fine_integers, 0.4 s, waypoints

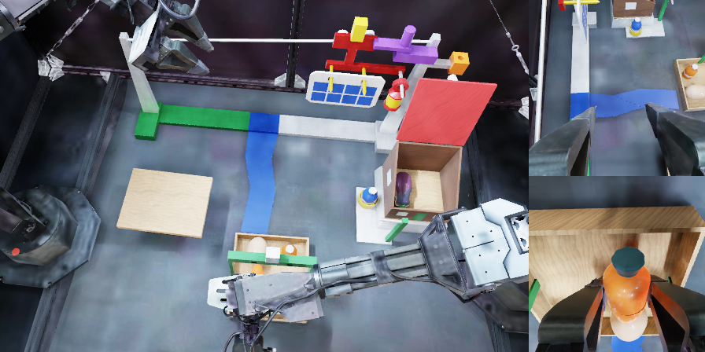R -71 36 33, 22 -3 -97, 0 100 -3, 27. L 230 150 318, 0 -76 -65, -100 -1 1, 41. Camera -230 25 838, 44 2 -90, 9 -100 2
-7134,3590,3346,-76,29144,-451,2657,22951,15004,31763,17155,-16928,7789,4110

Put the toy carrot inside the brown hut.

-12036,3086,14119,-221,29253,55,1652,22943,15006,31723,17174,-16928,7783,4120
